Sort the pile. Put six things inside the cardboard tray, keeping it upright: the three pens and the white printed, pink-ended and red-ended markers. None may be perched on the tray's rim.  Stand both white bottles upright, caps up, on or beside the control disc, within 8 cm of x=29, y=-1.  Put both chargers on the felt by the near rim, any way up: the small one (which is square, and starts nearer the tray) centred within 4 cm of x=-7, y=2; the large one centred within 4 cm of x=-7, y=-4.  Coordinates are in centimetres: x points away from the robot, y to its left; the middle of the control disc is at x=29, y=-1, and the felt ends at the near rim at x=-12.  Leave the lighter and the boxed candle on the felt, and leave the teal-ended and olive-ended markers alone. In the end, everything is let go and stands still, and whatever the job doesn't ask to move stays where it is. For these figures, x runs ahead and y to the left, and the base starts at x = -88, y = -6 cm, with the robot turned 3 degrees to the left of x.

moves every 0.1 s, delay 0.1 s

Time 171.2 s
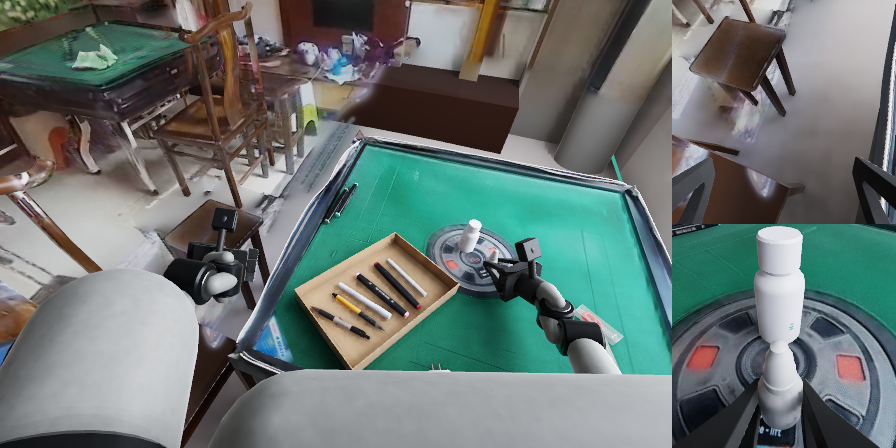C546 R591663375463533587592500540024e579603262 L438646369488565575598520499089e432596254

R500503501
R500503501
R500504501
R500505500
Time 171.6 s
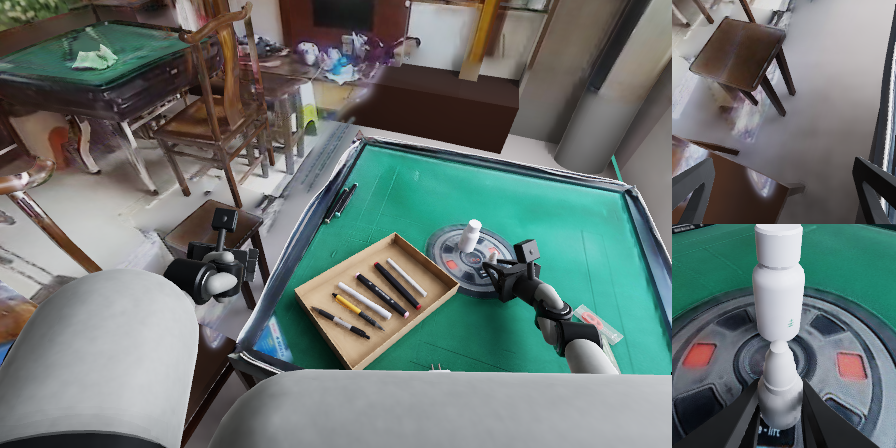C546 R591664376463532587592499540024e578602264 L438646369488565575598520499089e432596254

R500500500
R500500500
hold
hold
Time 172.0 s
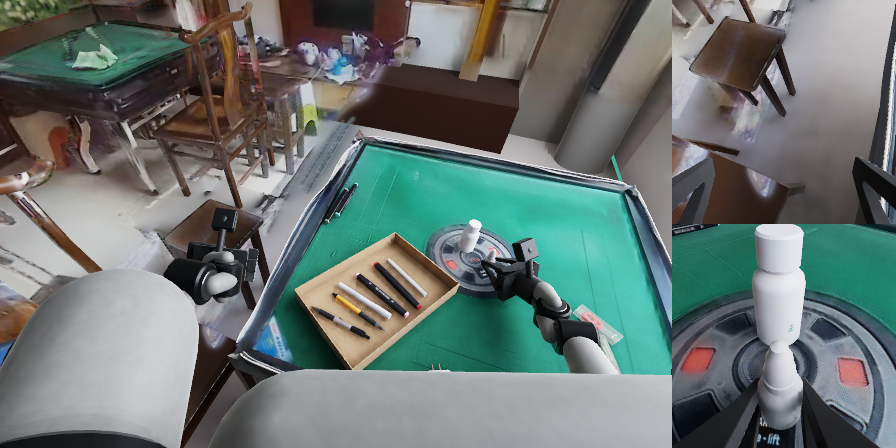C546 R591664377463533587592500540024e578602265 L438646369488565575598520499089e432596254

R501502499
R501502499
R501502498500500500525
R501500499500500500525
R500500499500500500522
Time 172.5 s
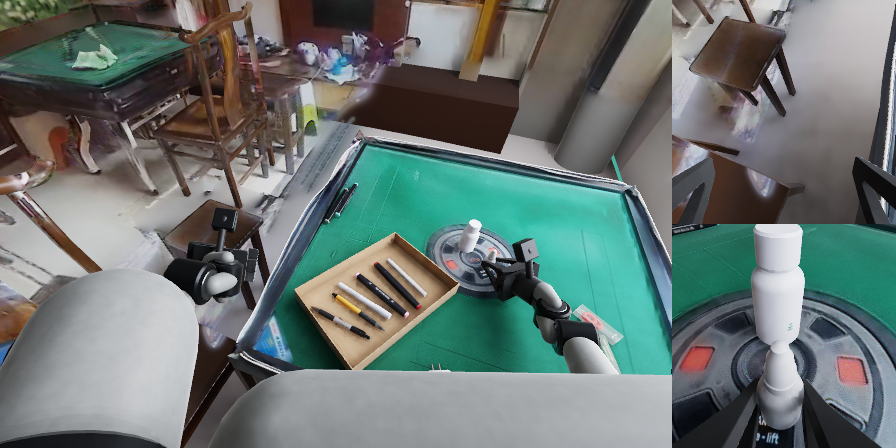C546 R591665376463533587592500540044e578602265 L438646369488565575598520499089e432596254

R500498501501500500505
hold
hold
R500498500
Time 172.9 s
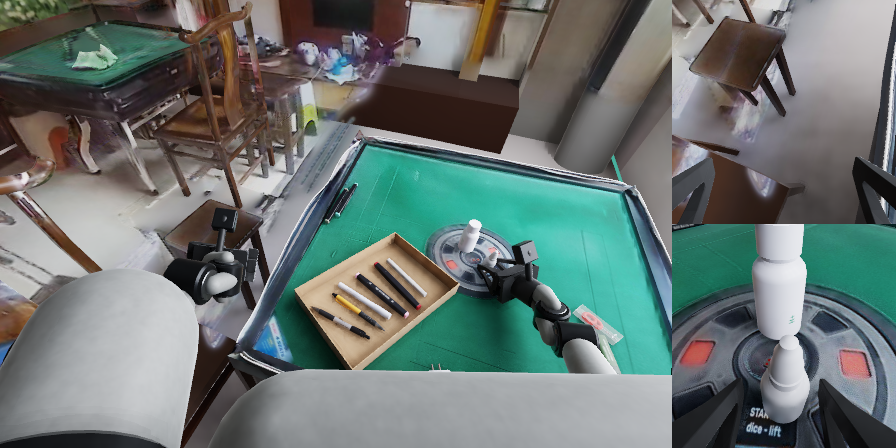C546 R591665376463533587592500540048e578602264 L438646369488565575598520499089e432596254

R504492492
R508487483
R515480470
R520477460
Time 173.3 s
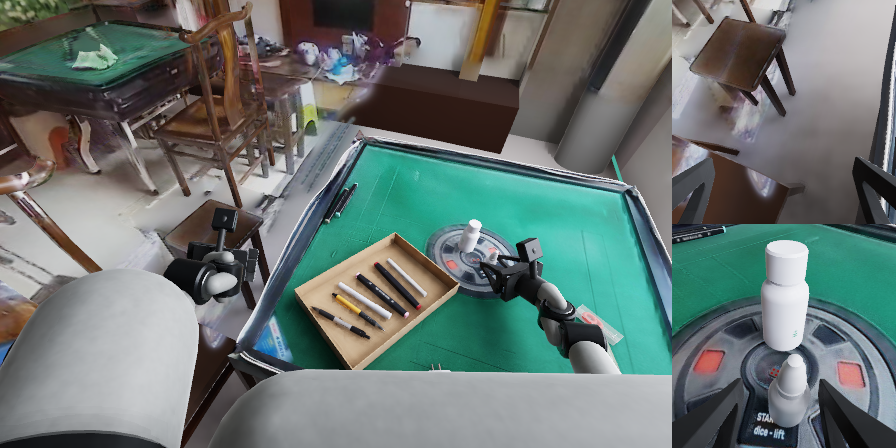C546 R592659372462531587591499540048e580603255 L438646369488565575598520499089e432596254

R519469461
R515465465
R510470474
R507478480
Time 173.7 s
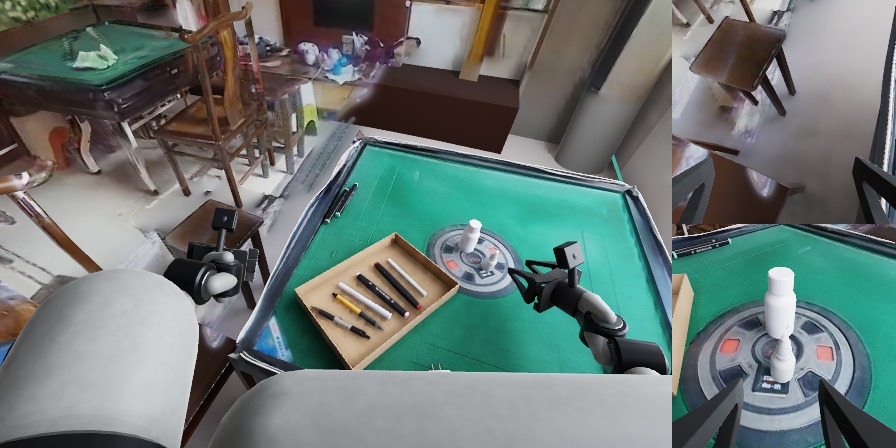C546 R599644359463531587592498540048e583604238 L438646369488565575598520498089e432596254

R503492489
R499498495
hold
hold
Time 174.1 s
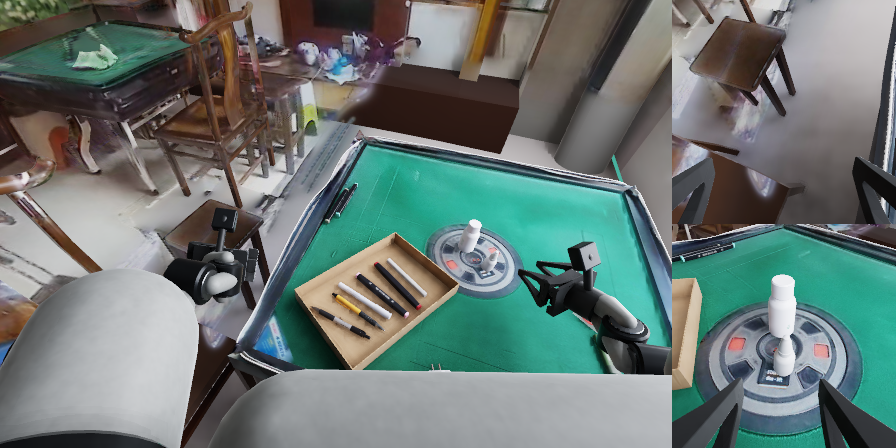C546 R599643356463532587592499540048e584603233 L438646369488565575598520499089e432596254

hold
hold
hold
hold
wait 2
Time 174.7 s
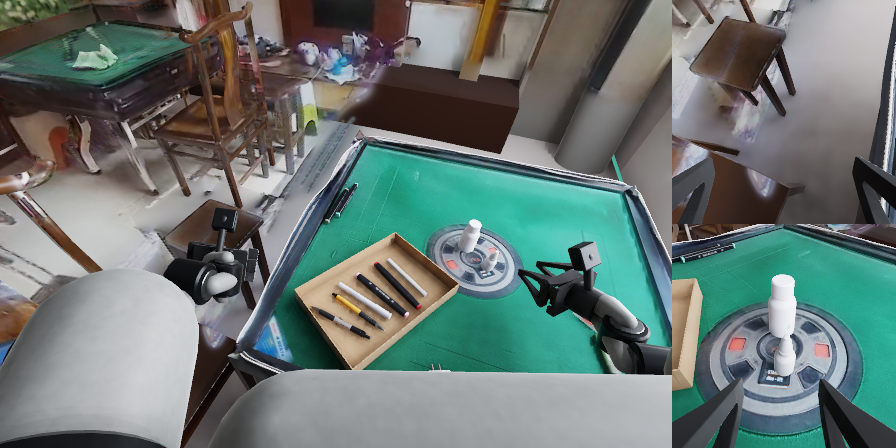C546 R599643356462532587592499540048e584603233 L438646369488565575598520499089e432596254

hold
hold
hold
hold
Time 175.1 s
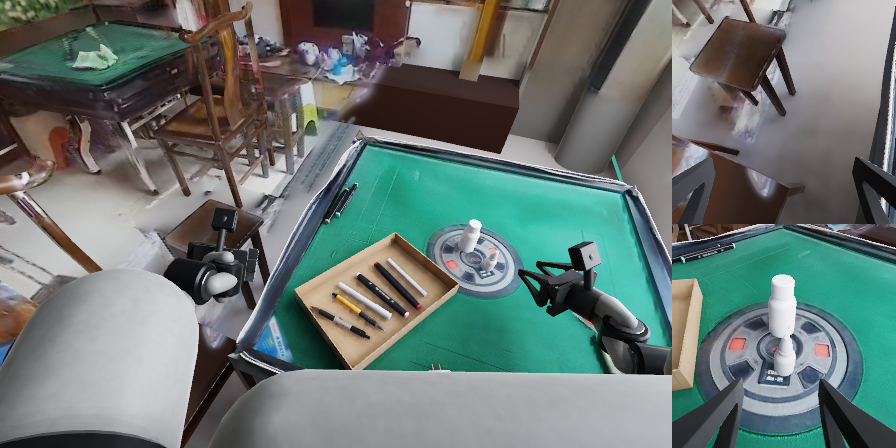C546 R599643356462532587592499540048e584603233 L438646369488565575598520499089e432596254

hold
hold
hold
hold
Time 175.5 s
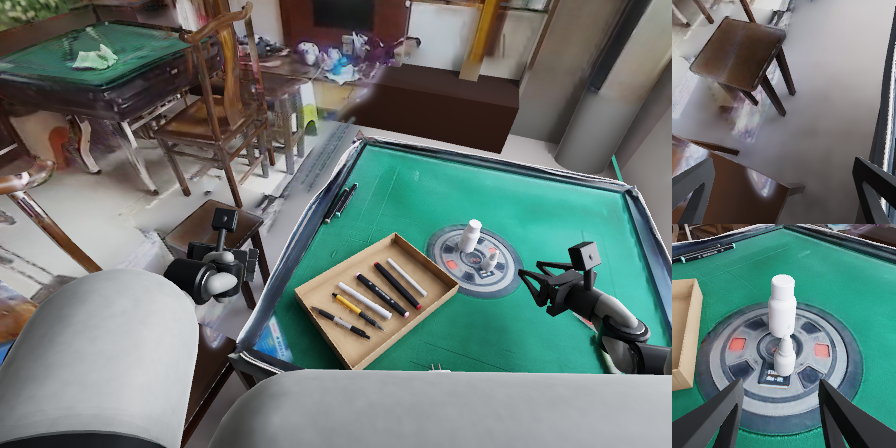C546 R599643356462532587592499540048e584603233 L438646369488565575598520499089e432596254

done
